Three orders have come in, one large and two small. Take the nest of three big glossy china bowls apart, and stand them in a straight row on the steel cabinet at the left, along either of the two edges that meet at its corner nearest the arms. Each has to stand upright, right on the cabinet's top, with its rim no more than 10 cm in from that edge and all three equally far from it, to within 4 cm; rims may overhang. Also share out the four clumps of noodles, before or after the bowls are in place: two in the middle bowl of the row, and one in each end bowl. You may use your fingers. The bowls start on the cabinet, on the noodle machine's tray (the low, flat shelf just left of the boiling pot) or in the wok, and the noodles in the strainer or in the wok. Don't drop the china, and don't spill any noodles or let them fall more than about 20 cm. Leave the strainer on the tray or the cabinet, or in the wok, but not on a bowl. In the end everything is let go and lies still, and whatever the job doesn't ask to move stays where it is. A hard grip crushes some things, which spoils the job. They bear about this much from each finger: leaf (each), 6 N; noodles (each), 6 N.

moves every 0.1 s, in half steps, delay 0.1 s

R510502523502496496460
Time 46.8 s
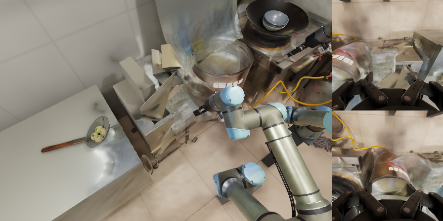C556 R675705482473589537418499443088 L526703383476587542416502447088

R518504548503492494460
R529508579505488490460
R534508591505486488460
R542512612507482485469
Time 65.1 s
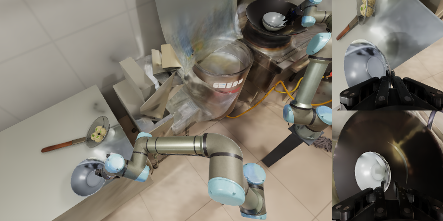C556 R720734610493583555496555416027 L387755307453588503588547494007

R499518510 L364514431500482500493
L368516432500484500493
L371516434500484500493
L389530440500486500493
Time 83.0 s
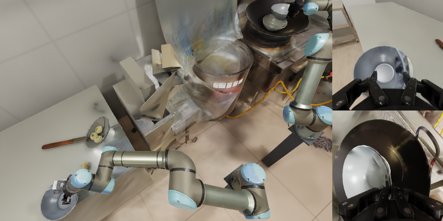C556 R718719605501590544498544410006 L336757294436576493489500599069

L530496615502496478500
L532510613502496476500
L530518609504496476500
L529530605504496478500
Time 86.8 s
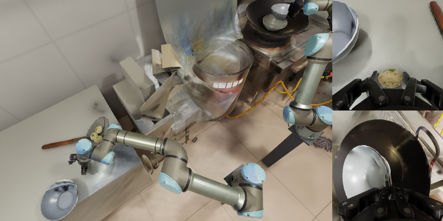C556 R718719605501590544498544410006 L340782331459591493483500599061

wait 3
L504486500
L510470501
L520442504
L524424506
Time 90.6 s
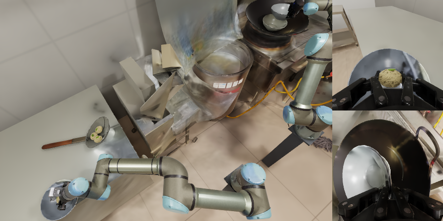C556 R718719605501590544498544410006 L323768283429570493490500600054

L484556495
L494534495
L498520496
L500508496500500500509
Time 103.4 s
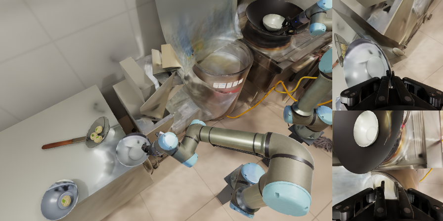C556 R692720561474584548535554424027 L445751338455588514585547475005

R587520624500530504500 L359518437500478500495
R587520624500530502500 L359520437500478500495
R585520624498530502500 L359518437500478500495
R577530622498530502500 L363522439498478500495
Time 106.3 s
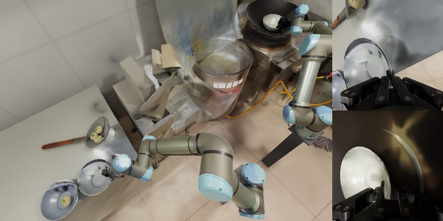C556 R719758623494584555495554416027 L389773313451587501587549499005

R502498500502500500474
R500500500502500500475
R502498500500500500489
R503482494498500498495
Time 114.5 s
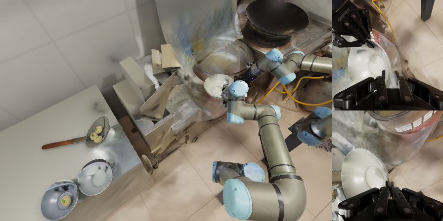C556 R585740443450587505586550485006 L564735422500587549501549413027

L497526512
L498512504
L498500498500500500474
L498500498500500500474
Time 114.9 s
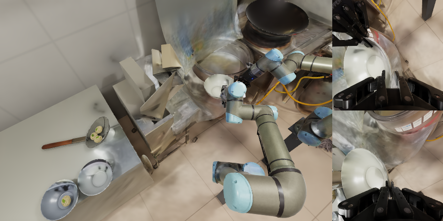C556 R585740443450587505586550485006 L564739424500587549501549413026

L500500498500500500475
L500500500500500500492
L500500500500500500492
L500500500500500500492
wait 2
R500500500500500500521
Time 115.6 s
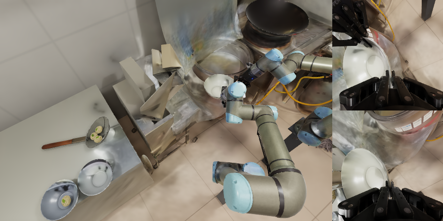C556 R585740443451587505586550485006 L564739423500587549500549413008

R500500500500500500521
R500500500500500500521
R500500500500500500511
R508486499 L500500500500500500494
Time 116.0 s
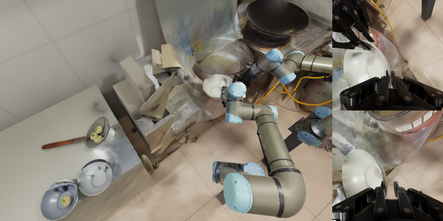C556 R585740443450587505585550485027 L564739423500587549500549413007

R518470498 L500500500500500500494
R536438497 L498500500500500500494
R546418498
R569414510500500502540 L488500483500494500494
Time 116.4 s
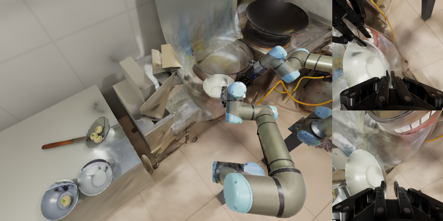C556 R590731442451587504586549485027 L564739423500587549500549413007

R583424520500500502540 L477502466500488500494
R607448540500500500540 L452504427500474500494
R616464549500500500540 L436506406502464500494
R625478558500500500537 L416508388502456500494
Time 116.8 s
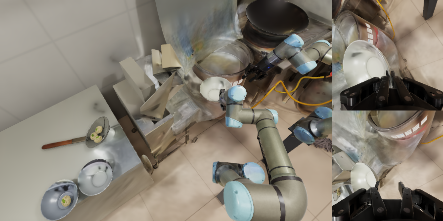C556 R605721446450587504585550485057 L559739416495587549509549413007

R625480558500500500525 L408510387502454500494
R617482555502500500513 L393512392500454500494
R612482552 L389514397500454498494
R585484538 L380514407500454498494
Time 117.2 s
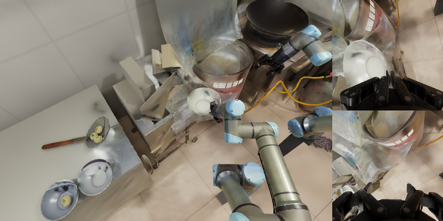C556 R626718456450587504586550485088 L542741396481587547533550420007

R564486530 L378516410500452500494
R529492513 L375516416500452500494
R513496507 L373518418500454500494
L371518420500456500494
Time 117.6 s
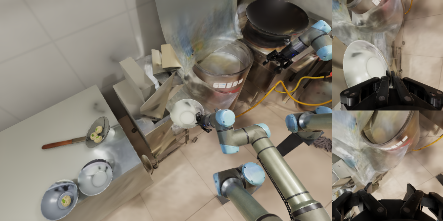C556 R637716461450587504585550485088 L520744380469587539555550433007

L371518422500456500494
L370516426500456500494
L370516428500456500494
L368518432500460500494
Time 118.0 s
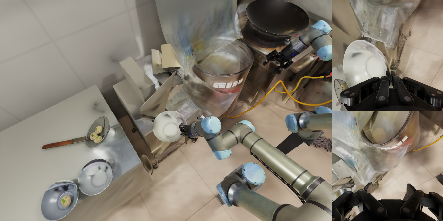C556 R637716461450587504585550485088 L496747366459587529571550451006

L368520434500462500494
L365522435500468500494
L365524439500470500494
L363526443500474500494
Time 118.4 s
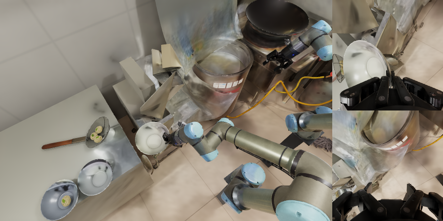C556 R637716461450587504585550485088 L473751354454587519581550469006

L362528447500476500494
L366532452500480500494
L370534454500482500494
L399552463500488500494
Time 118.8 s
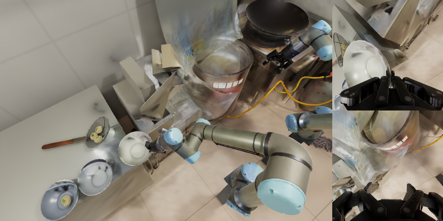C556 R637716461450587504585550485088 L448756344451587512584550481006

L423564469500492500494
L460576480
L471570485
L491554493
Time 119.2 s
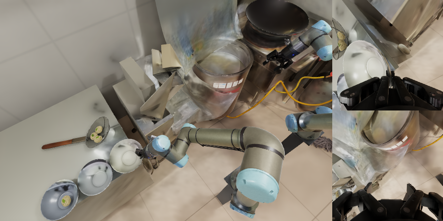C556 R637716461450587504585550485088 L435767339451587509585550485006

L496538496
L502518500
L500508500
hold
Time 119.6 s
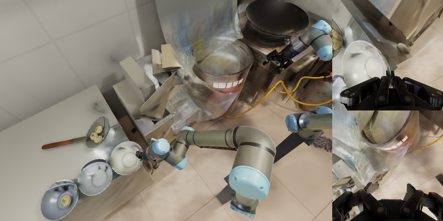C556 R637716461450587504585550485088 L434773339451586509585550485006

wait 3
L505506507
L509508513
L507506511
L503502506
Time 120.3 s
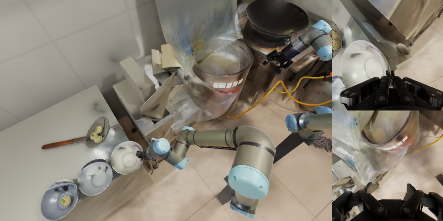C556 R637716461450587504585550485088 L435774340451587509585550485006

L502502502500500500521
L502500502500500500521
L502502502500500500521
L502502500500500500508
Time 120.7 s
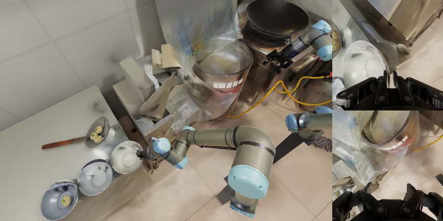C556 R637716461450587504585550485088 L435774340451586509585550485023

L510484499
L518466498
L524430498502494498538
L522408502504490498538
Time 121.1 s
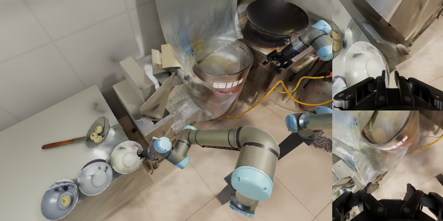C556 R637716461450587504585550485088 L437770340451587509585550485027

L470406523512472499537
L422422541516458497524
L382438555520446496511
L382444555518446496500
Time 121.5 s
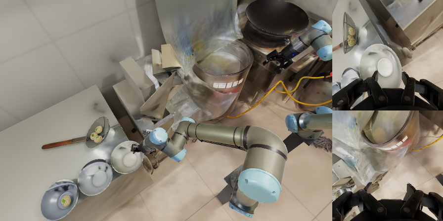C556 R637716461450587504585550485088 L430755344451587506587549505065

L378448555518446496500
L378450555518446496500
L378458557520446496500
L376464559520446496500
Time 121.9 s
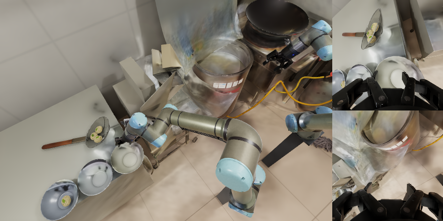C556 R637716461450587504585550485088 L409746354452588500581544540065

L374478563520446496500
L374486563521446494500
L376504565518446496500
L375512567518446496500
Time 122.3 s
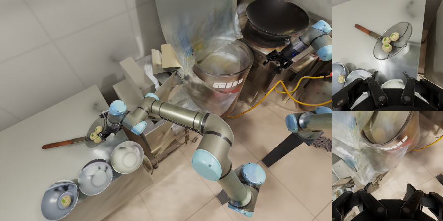C556 R637716461450587504585550485088 L383742367456590496560533573065

L380530559516450495500
L386540556516454495500
L415568532511470495500
L437584512506482497500
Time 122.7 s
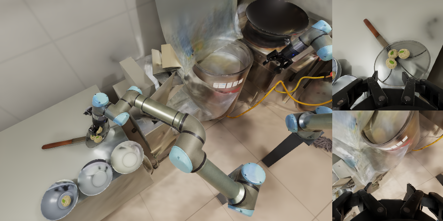C556 R637716461450587504585550485088 L365746376460591493540525588065

L466582497
L474564496
L488534497
L494518495
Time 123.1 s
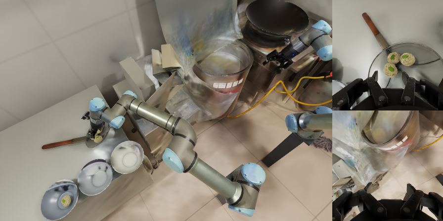C556 R637716461450587504585550485088 L358759377461592492536523591065

hold
hold
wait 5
L494520499
L488540499
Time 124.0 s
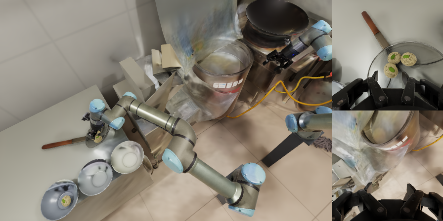C556 R637716461450587504585550485088 L358760377461592492536523591065

L480566496
L478578496500498498500
L482568496
L486550499
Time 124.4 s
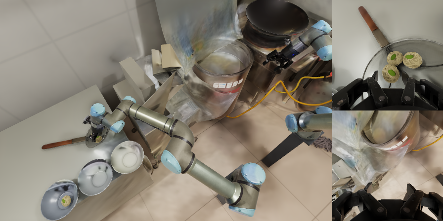C556 R637716461450587504585550485088 L355771376461592492535523591065

L490534497
L490534497
L494520499
L498512500
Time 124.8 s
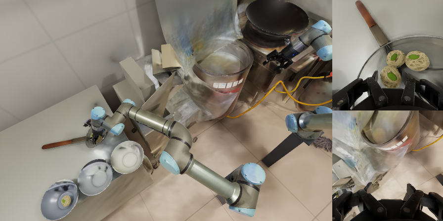C556 R637716461450587504585550485088 L353777376462592492535522591065

hold
hold
hold
hold
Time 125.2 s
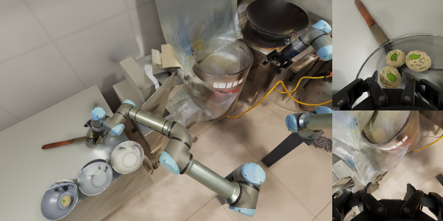C556 R637716461450587504585550485088 L353778376462592492535522591065

L500498500500500500485
L500498500500500500485
L500498500500500500486
hold
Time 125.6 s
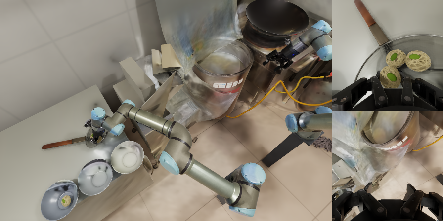C556 R637716461450587504585550485088 L353778376462592492535522591050

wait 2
L504482502
L510464503
L520432506
L527410509
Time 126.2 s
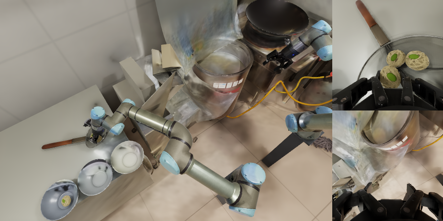C556 R637716461450587504585550485088 L354775376462592492535522591050

L527416509
L524430506
L514464505
L506480505
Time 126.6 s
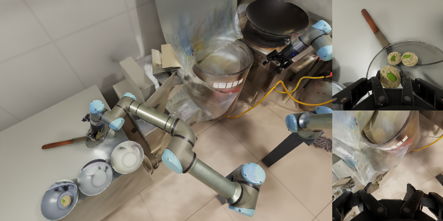C556 R637716461450587504585550485088 L358761376462592492535522591050

hold
hold
L502504502
L502504502
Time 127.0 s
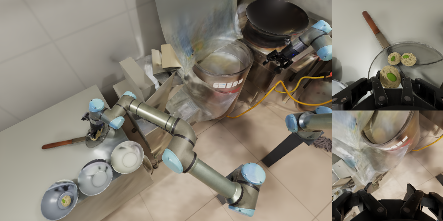C556 R637716461450587504585550485088 L358760377462592492535522591050

L502504502
hold
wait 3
L499482486502496500500
L500466474506494503500
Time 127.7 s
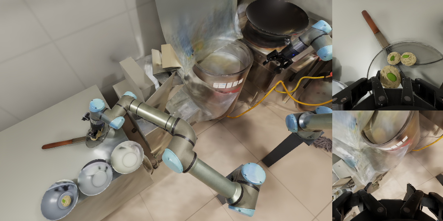C556 R637716461450587504585550485088 L359760377462592492535522591050

L501448442510488503500
L502444418512486503500
L504462392512482503500
L507482384512482503500
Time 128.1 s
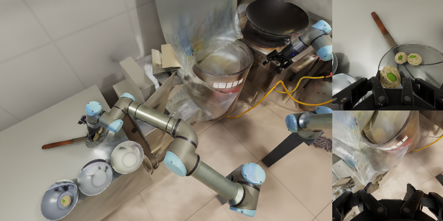C556 R637716461450587504585550485088 L359752367461592494528518594050

L507500376512482505500
L508502374514482505500
L508508374514482503500
L508506374514482503500
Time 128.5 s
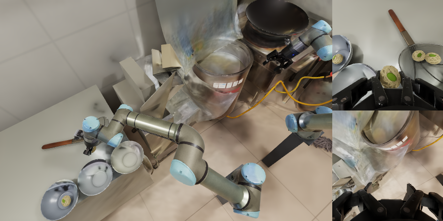C556 R637716461450587504585550485088 L360752345459591497517511598050

L507508376512484503500
L510508374512484505500
L506526388510484503500
L501542400510486503500
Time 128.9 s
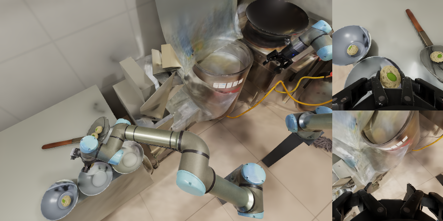C556 R637716461450587504585550485088 L362754323457590499507504600050

L496568437506492501500
L494586461504496500500
L491596489
L491596491
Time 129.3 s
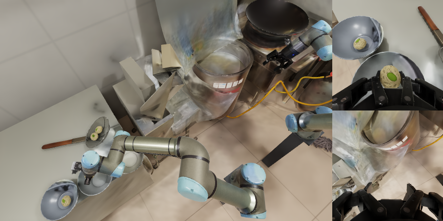C556 R637716461450587504585550485088 L361765313456590501502500600050

L492578497
L496564498
L500534498
L502520496
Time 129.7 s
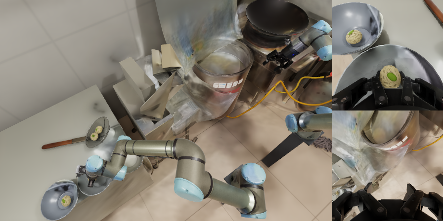C556 R637716461450587504585550485088 L360777313456590501502500600050

L500506498500500500510
L500502498500500500510
L500502498500500500509
L500504498
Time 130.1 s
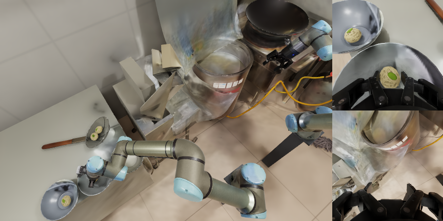C556 R637716461450587504585550485088 L360778313456590501502500600060

L504490498
L506476499
L512446499
L516424499
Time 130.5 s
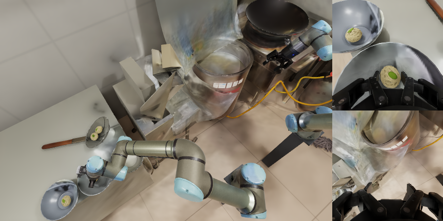C556 R637716461450587504585550485088 L361776312457590501502500600060

L518410500
L518410502
L514426501
L510442503
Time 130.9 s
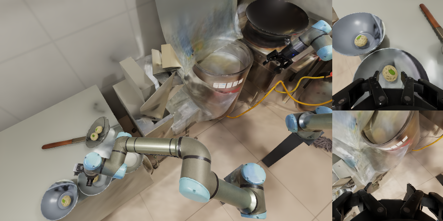C556 R637716461450587504585550485088 L364763312457590501501500600060

L506468503
L502482504
L500492504
L500494504
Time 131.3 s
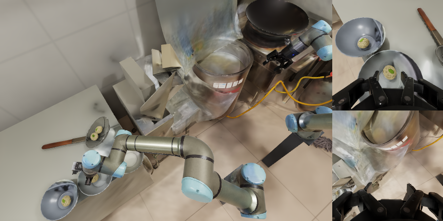C556 R637716461450587504585550485088 L365758312457590501501500600060

L500494502
L500494502
L500496502
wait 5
L498494520502498498505
L496486542506496499505
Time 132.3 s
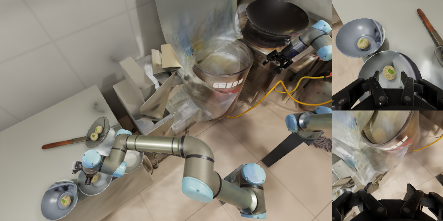C556 R637716461450587504585550485088 L365758312456590501501500600060

L494472586510490497505
L494472614514488495500
L491466642517486493500
L491468646519486494500
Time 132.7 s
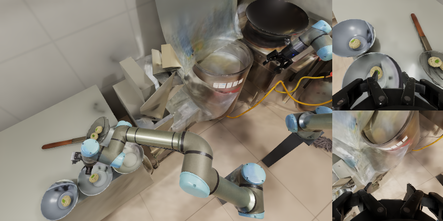C556 R637716461450587504585550485088 L364752328457590504496493600065

L488476652519486494500
L488486652519486494500
L488500654519486494500
L490510656519486494500
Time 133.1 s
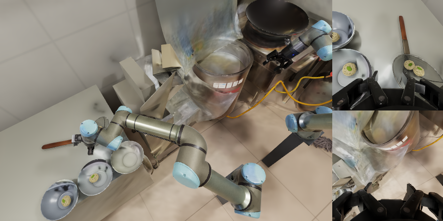C556 R637716461450587504585550485088 L362746358460591512485480597065

L488520656519486494500
L488524654519486494500
L482548627514488495500
L477570602510492497500
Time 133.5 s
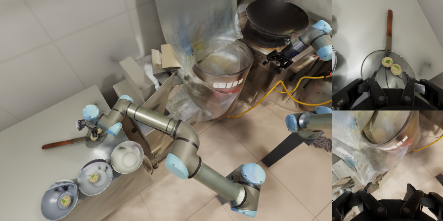C556 R637716461450587504585550485088 L359748382461590518477471593065

L475580556504496498500
L479572530
L489546507
L494524501
